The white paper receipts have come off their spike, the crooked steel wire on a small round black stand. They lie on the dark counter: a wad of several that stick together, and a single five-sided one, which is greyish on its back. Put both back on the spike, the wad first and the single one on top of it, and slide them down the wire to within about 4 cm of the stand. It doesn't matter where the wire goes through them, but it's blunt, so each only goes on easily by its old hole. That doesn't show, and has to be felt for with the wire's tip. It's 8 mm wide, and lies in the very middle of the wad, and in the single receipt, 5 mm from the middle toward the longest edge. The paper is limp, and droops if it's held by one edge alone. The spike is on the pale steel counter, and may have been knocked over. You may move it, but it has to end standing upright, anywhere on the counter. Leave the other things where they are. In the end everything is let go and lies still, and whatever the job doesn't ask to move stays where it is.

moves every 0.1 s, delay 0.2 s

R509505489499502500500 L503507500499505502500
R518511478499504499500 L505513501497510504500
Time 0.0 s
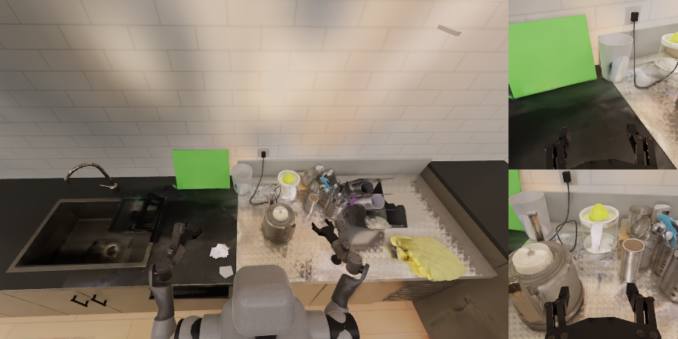C546 R591750394470527591595503530072e581775273 L429748387524525594597500476072e424768256

R520514475498505499500 L504517501496510504500
R520514474498505500500 L504516501496510504493
R521513473498505500500e500495468 L505518500496511504493
R521514474498505499500e502494468 L504516501496511505495
R522515474497505498500 L504517501496511505495
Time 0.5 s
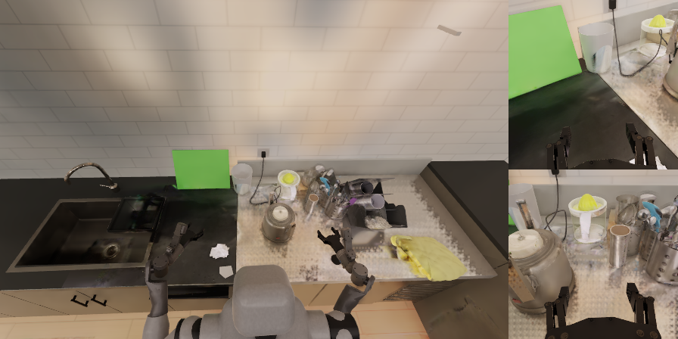C546 R598754384476529593597503524072e577774263 L432754387538531587591505459069e415763256

R522515473498505499500 L505516501497511504500
R520513474498505499500 L504516501497510504500
R521515475497505500500e498490471 L504516501496511505495
R521516475498505499500e500488470 L505516501496512505500
R522519476497505498500 L504515501497510504500
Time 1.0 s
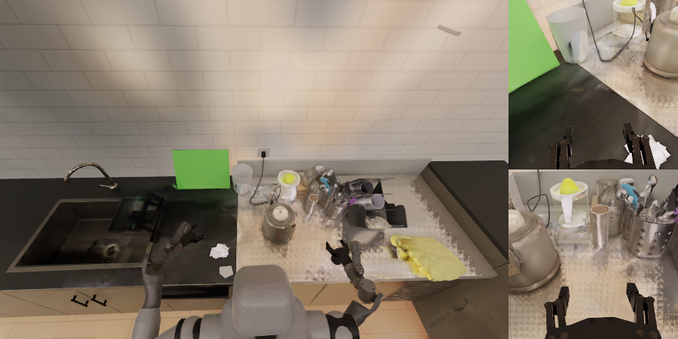C546 R609761371485532594599502515072e575771250 L435762387552539576580509441062e406756260

R521522479497505500500 L504516501497510504500
R521524481498505500500 L505516501496512505500
R519524483498505500500e500488479 L504514502496511504500
R519526485498505500500e504487478 L504514502497510504493
R519531485497504499500 L505516502497511504493
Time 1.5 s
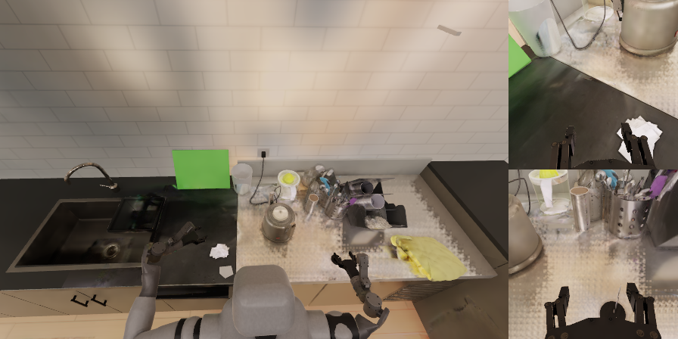C546 R619770360494534594600501507072e572767240 L438770387563548561565510425059e400749267

R517530486497504500500 L505515501497510504495
R510517492498503500500 L505516502496512505495
R504506497e510491488 L507520501495516506495e494486530
Re515489486 L507520503496516506494e496485534
R498504498 L506521503496516507495
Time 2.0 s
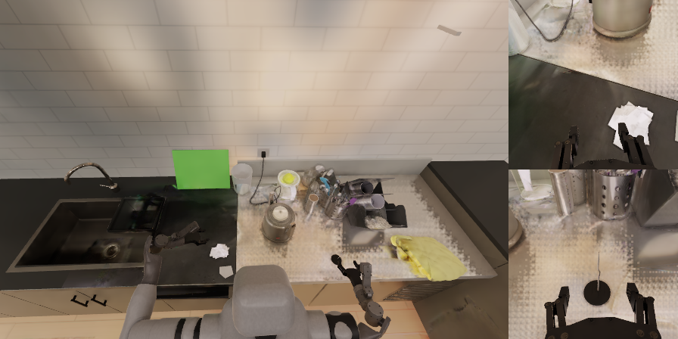C546 R626780354499537593600500501072e572764234 L441778387569555546549510414051e398746276

R499502499 L507521503495516507494
L509520503495516505495
Re513490490 L505510504498509503500e499484522
Re515488488 L503510503498508504495
R498504498 L502513500497510504500
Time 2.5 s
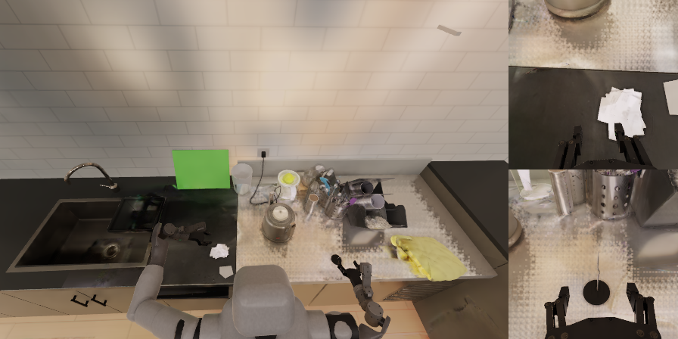C546 R626781354500537593600500500072e575762231 L445789387572566519520507402042e400742294

L505513501497510504500
L501508501498506503500
Re514489491 L502506501498505502500
Re515488490 L502507500498505502500
R499502499 L503507501499505502500
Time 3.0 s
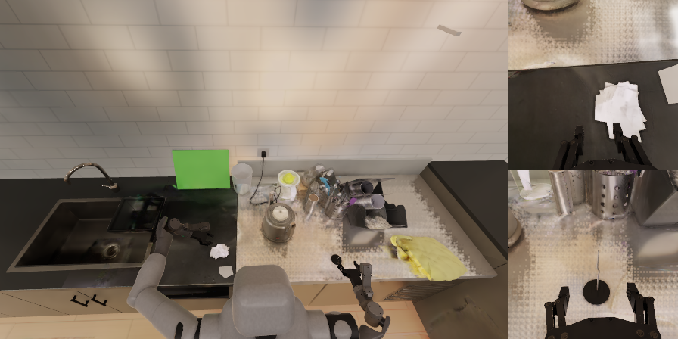C546 R626780354500537593600500500072e578759228 L447795388570571506505503400037e400733304

L502506501499505502500
L502506500498505502500
Re511491493 L501506500498505503500
Re512490493 L501506500499504503500
R500502499 L501503501
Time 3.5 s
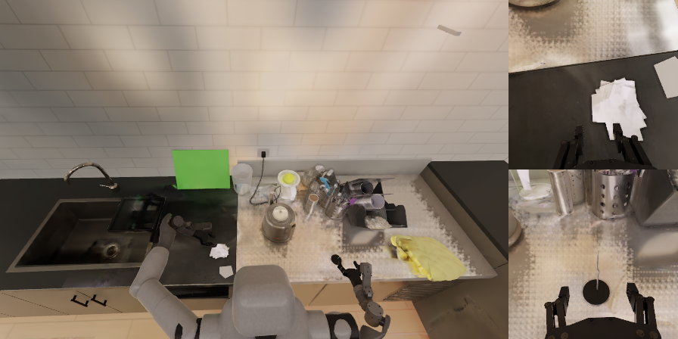C546 R626781354500537593600500500072e581757226 L448798388568573498496501400037e402728311

hold
hold
hold
hold
hold
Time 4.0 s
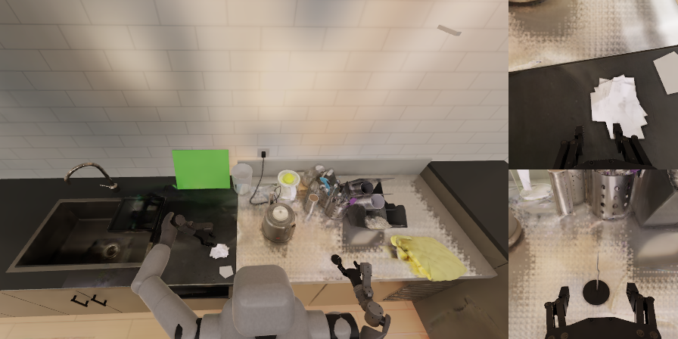C546 R626781354500537593600500500072e583755225 L448799388567575496493500400037e403726313

hold
hold
R500505510500500500488
R501510521500500500488
R501511527500500500479
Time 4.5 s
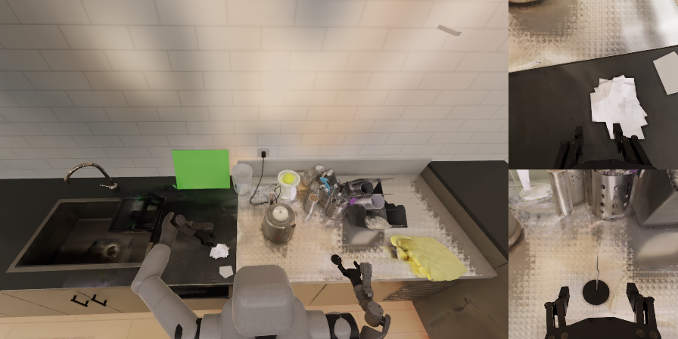C546 R626781355500538593600500500070e584755225 L448799388567575496493500400037e404726313

R501510525501500500485
R500506517501500501492
R500505513500500501489
R500504513500500500489
R500503513500500500493
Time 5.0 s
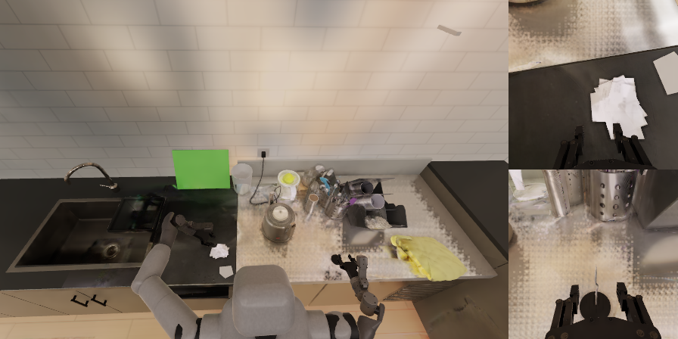C546 R627786365500537593600500500046e589760232 L448799388567574496493500400037e404726313

R500502511
R500501509500500500492
R500501507500500500493
R500501507501500500495
R500501507
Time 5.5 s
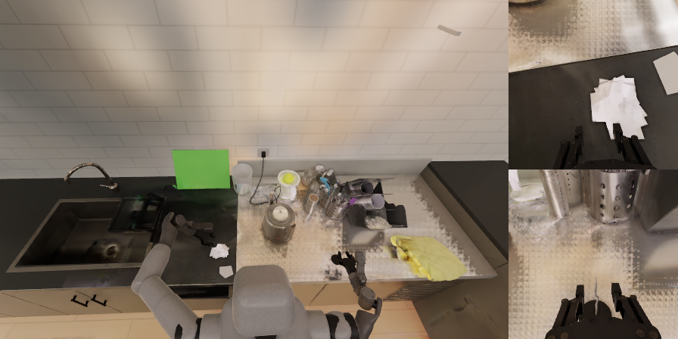C546 R627788370500538593600500500033e591762237 L448799388567574496493500400037e404726313

R499500507
R500500506
R500500503500500499470
R500500501500500499470
R500499501500500500483
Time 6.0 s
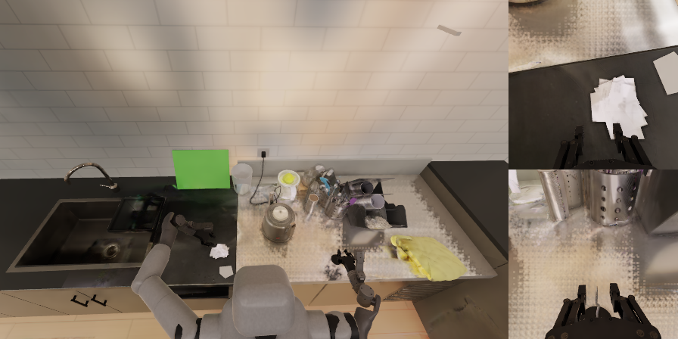C546 R627788373500537593600500500024e591763239 L448799388567574496493500400037e404726313

hold
hold
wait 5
R498488500
R496478499
R483482498500497499498
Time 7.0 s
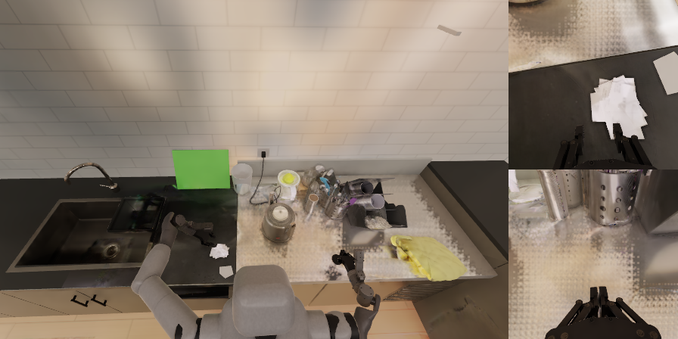C546 R627788373500538593600500500003e591763239 L448799388567574496493500400037e404726313

R471492497500493499498 Le499491503
R465498497500492500498 Le499489504
R465500496499492500498 L496501499
R463500496499492500498
R463500496500492500498
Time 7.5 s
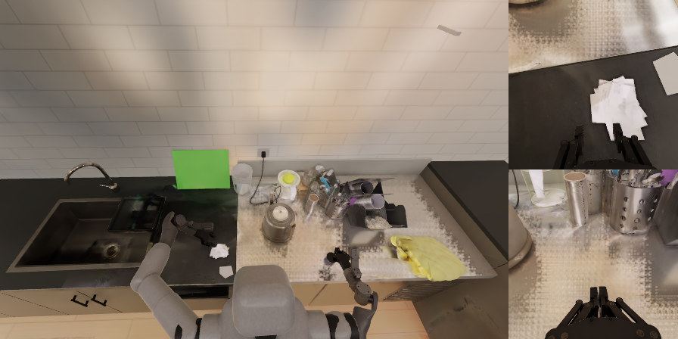C546 R616781373492537593600500509003e591762236 L449799388566575495493500400037e403724314

R474501497500495501498
R474502497499495501498 Le500489504
R467501496499493500498 Le500488505
R462500496500492500498 L497501499
R475501497500494500498e495501499
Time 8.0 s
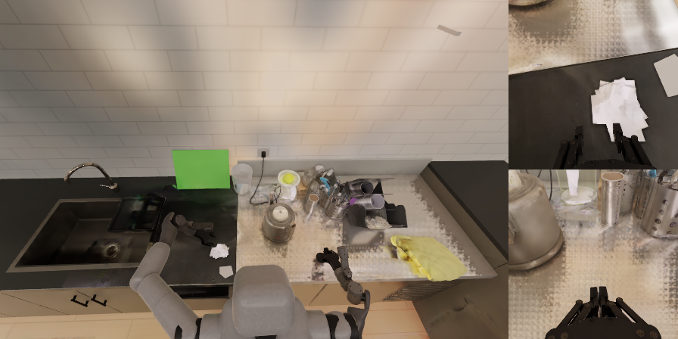C546 R600781372481537591598500520003e591760234 L449799388567574496493500400037e403723315

R474501497500494500498e495501499
R468499498500494500498
R462498497500492501498
R475500497500495500498 Le501490505
R475501498500494500498 L506505501e503492506
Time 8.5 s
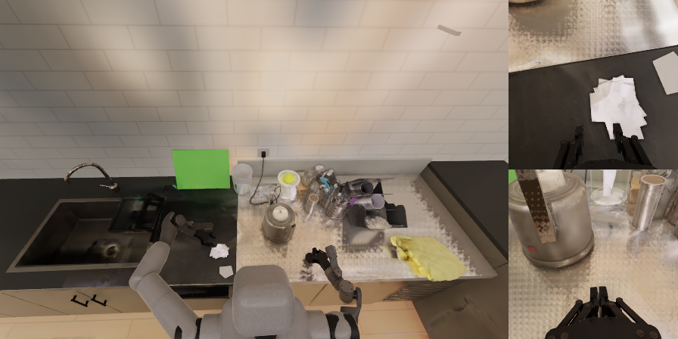C546 R584780371470537588595500532003e590760234 L448799388567575495493500400037e403721315

R467501498500492500498 L509513500
R462499498500490500498 L515515500
R474499499500493500498 L511511499
R474500500500493500498 L510510500
R467500499500491500498 L511512501
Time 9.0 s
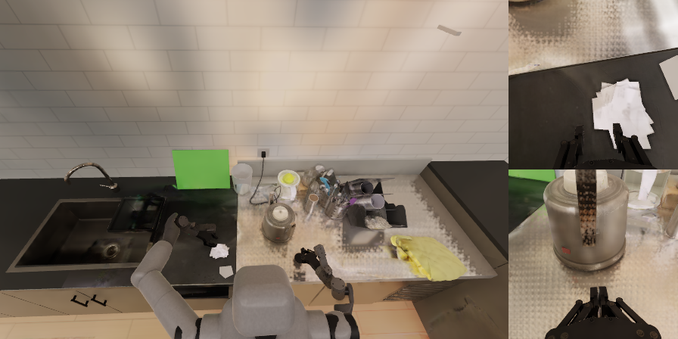C546 R569780371459537583590500544003e592761235 L452803388566575496493501400037e405721317

R462500499500489500498 L513515500
R474501500500493500498 L509510499
R475501500500493500498 L506508499e504496506
R468502500500491500498 L505508500e504495506
R463501501500489500498 L504508500
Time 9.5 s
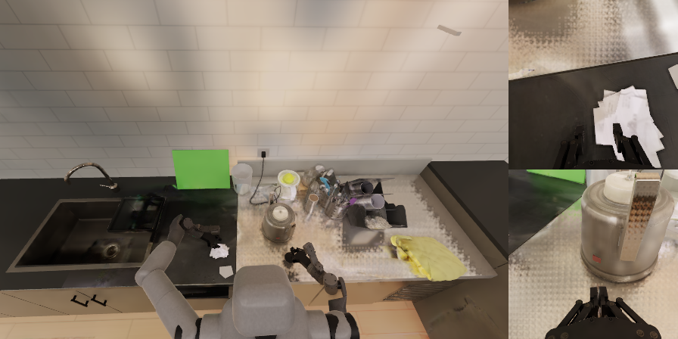C546 R554780371448537577582500557003e595763241 L457808388567574496493500400037e407723319

R475501501500492500498 L503505500
R475501503500494500498 L502505499500499499479
R468502505499494500498e492511519 L501505498499499499479
R463501507500493501498e490512523 L500505499499499500487
R475499505501496501498 L499504500
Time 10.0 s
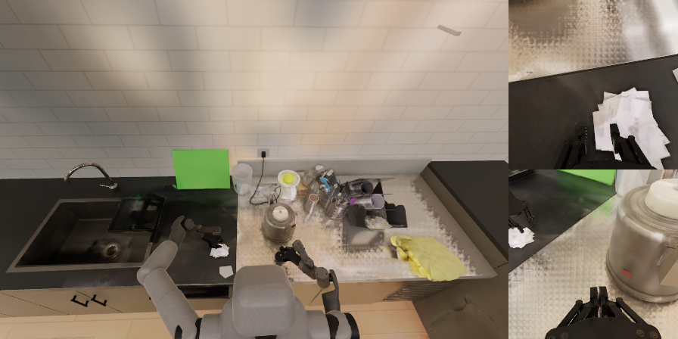C546 R539781372437538568573500568003e597766249 L458810388567574496493501400025e408722320

R476501506500497500498 L499504500500500500482
R469503510500497500498 L499505500500500500482e503495505
R464501512500496501498 L499506498499500501490e503495505
R475501508 L499505498499500502490
R476501509500497500498 L499504498500500501490
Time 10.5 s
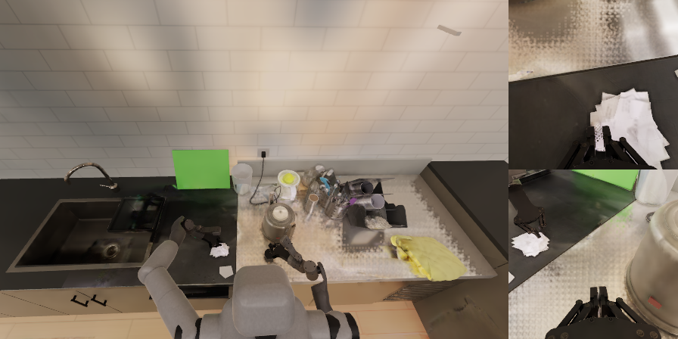C546 R524781377432538563568500573003e593770259 L458811389568573496493501400010e409722321

R470503510500497500498 L499504498
R467501511500497500498 L499504498
R474501508500497500498 L499504498
R480502507 L499504498
R483505506500498500498 L499504498
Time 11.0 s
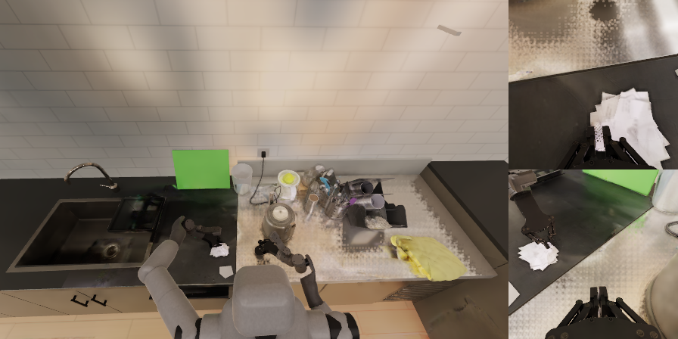C546 R510782382429538559564500577003e587773269 L458811389567574496493501400010e409722321

R484505505 L499504498
R487504504 L499504498e502494504
R489503503500499501498 L498504498e503494504
R494502502 L498504498
R497504500 L499504498
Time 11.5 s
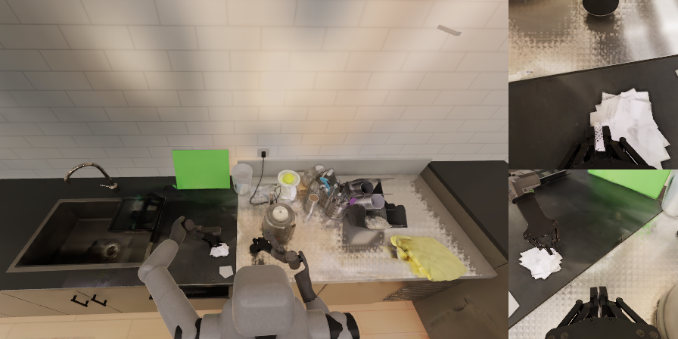C546 R503784385427538557562500578003e584774274 L458811389568574496493501400010e409721321

R498505499 L498504498
R498507499 L498504498
R498508499 L499504498
R498508499 L499504498
R499507499 L498504498
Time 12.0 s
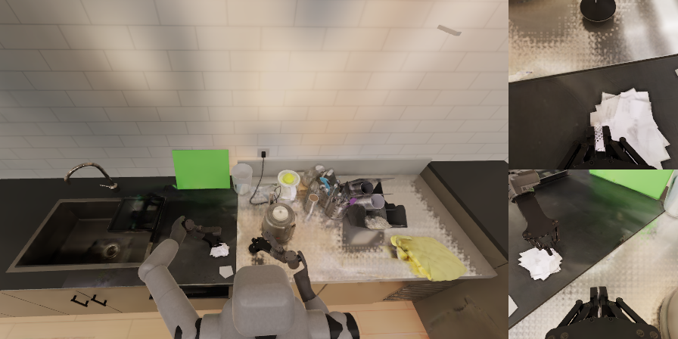C546 R502786385427537557562500579003e583774275 L458811389567574496493501400010e409720322

R499504499 L498504498
R499502499 L498504498
R499502499 L498504498
R499502499 L498504498
R499502499 L498504498
L498504498
L498504498
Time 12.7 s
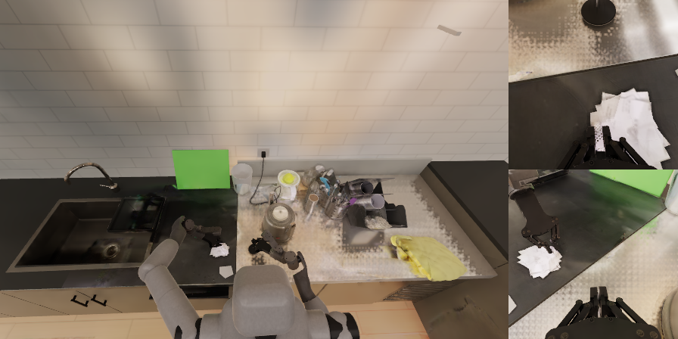C546 R502788385427537557562500579003e583774275 L458811389567574496493501400010e409720322

L498504498
L498504498
L498504498
L498504498
L498504498
L498504498
R500500500500500500514 L498490493
R500500500500500500513 L498476488
R500500500500500500525 L500466489
R500500500500500499517 L503465491
R507498495500500499510 L508465493500497499491
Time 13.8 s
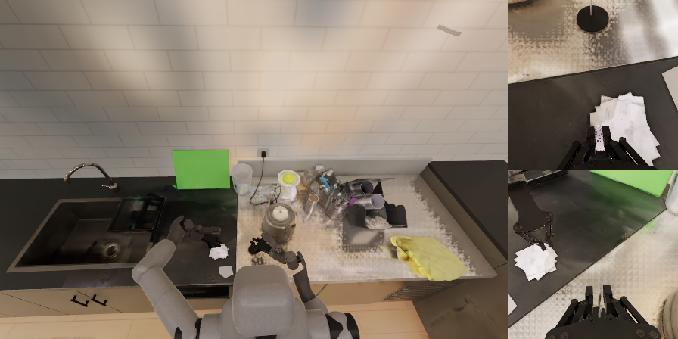C546 R502788385427537557562500579017e583774274 L458805385566575495493500400010e405716319

R515496489 L511465495500496499491
R520498487 L513464496500496499491
R514499492 L509476498500497499491
R514498491 L510476498501497499491
R518496488 L513471497500495499491
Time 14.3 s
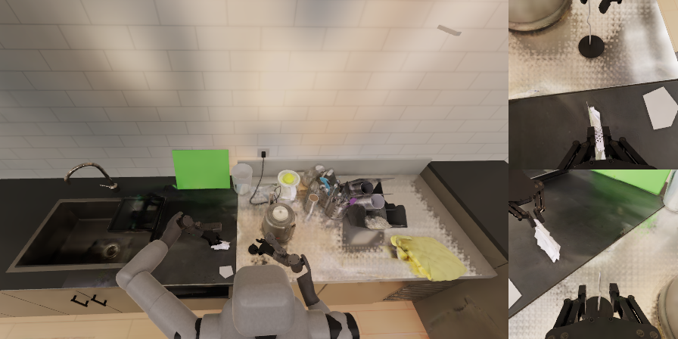C546 R507787381427538557561500579030e587774270 L461789382566575498498500400010e398707311

R522497487 L516465498500495499491
R515498492 L511477498
R519497489501500501500 L505490499
R527494484
R528497485
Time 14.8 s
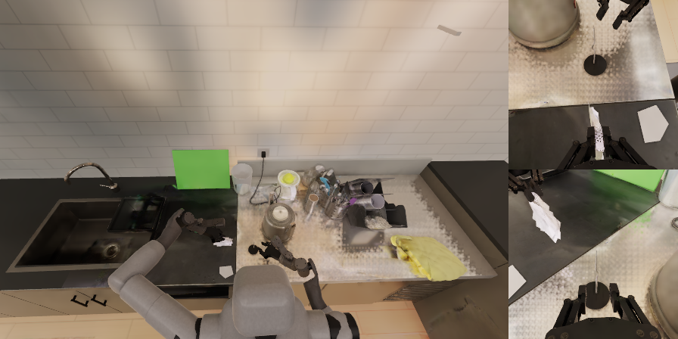C546 R514785376427537557561500579030e592771263 L466777381566575503503501400010e396703307

R527495484
R528494483500500501500
R527496485
R517500492
R513499493
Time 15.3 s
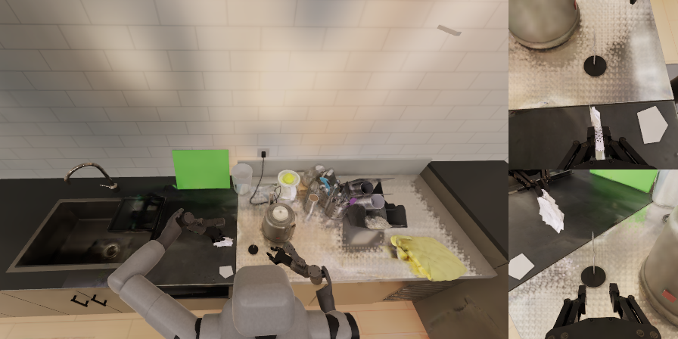C546 R527782367426535557561501579030e598766253 L467776381567575503504500400010e396702307

R513497492
R513497493501500500500
R511498494
R509499495
R507499496
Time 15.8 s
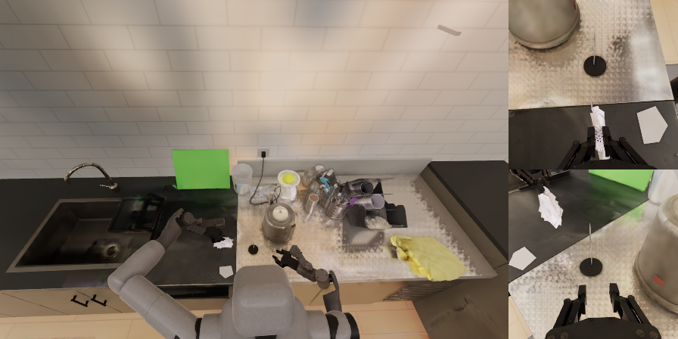C546 R533781363426534558561500579030e601763247 L467777381567574503504500400010e396702307

R506498496
R506498496
R506499497
R506499497
R504499498
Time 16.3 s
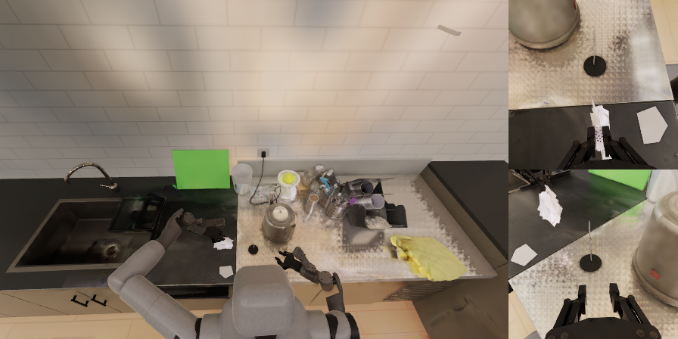C546 R536780361426534558561500579030e602761244 L467777381567574503504500400009e396702307

R502499499
hold
hold
hold
hold
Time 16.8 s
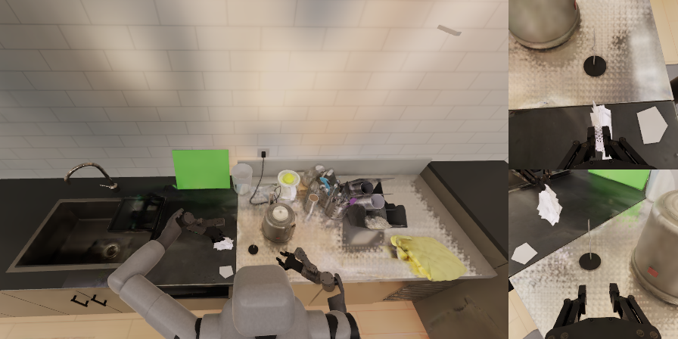C546 R538780360426534558561500579030e602761243 L467777381567574503504500400009e396702307

hold
hold
hold
hold
hold
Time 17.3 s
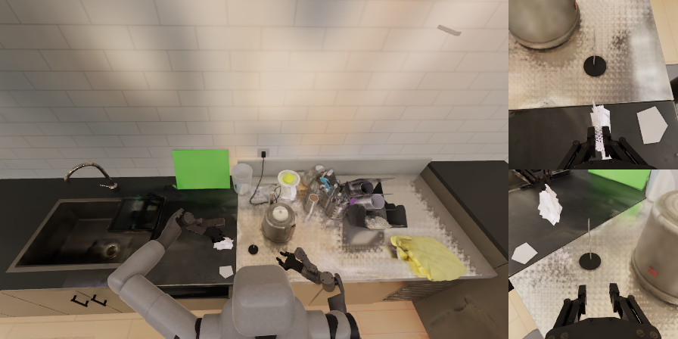C546 R538780360426534558561500579030e602760243 L467777381567574503504500400009e396702307

hold
hold
hold
hold
hold
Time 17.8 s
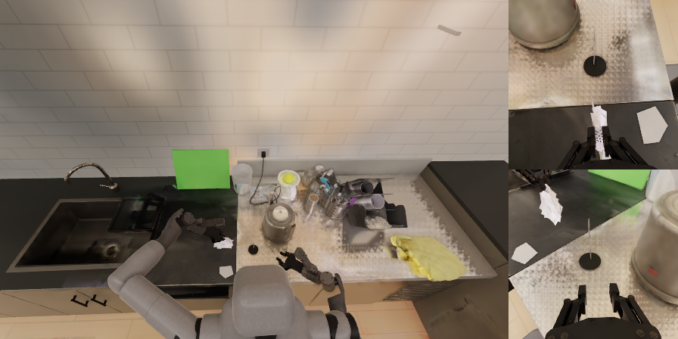C546 R538780360426534558561500579030e602760243 L467777381567574503504500400009e396702307

hold
hold
hold
hold
hold
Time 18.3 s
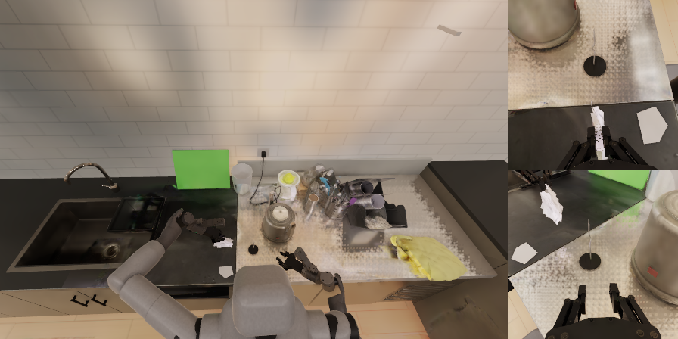C546 R538780360426534558561500579030e602760243 L467777381567574503504500400009e396702307

hold
hold
hold
hold
hold
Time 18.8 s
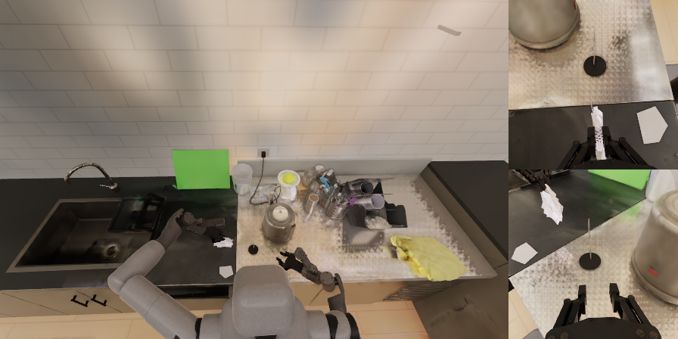C546 R538780360426534558561500579030e602760243 L467777381567574503504500400009e396702307

hold
hold
hold
hold
hold
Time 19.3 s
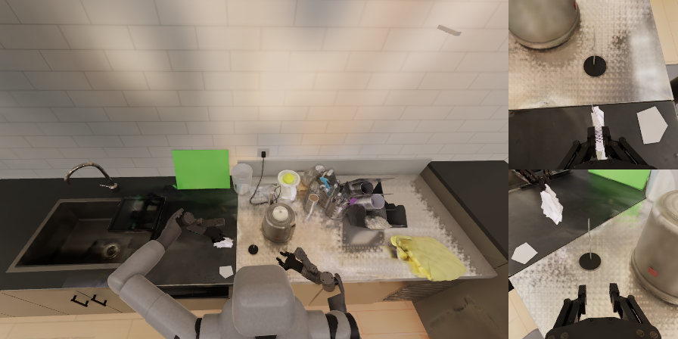C546 R538780360426534558561500579030e602760243 L467777381567574503504500400009e396702307

hold
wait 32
L513494496
L527488492
L533485490
L532485490
